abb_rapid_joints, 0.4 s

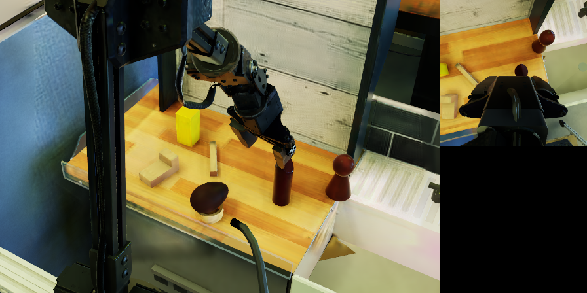R joints 8 10 33 -17 25 33, 332 22 109, 39 -10 -92, -20 -98 2, 50. Camera -192 -222 604, 65 39 -65, 52 -86 0
MoveAbsJ [7.8,9.7,33.1,-16.6,24.9,32.7], vmax, fine, tool0;
g_MoveTo 50.1;

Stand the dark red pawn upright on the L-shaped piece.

MoveAbsJ [-4.9,17.3,18.5,3.3,33.5,-3.8], vmax, fine, tool0;
g_MoveTo 51.0;
